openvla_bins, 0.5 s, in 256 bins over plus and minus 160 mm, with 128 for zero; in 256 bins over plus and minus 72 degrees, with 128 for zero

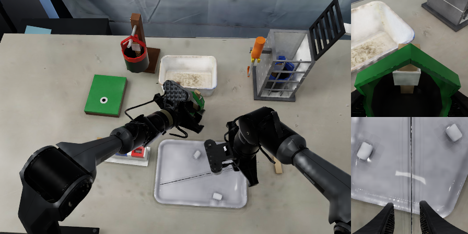R 155 118 774, -4 46 89, -24 -87 44, 25. L 45 -34 867, 54 -31 78, 76 58 -30, 74. Camera 850, -3 -44 -90

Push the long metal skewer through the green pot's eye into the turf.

110 138 146 128 130 130 65 32 121 126 127 113 99 128
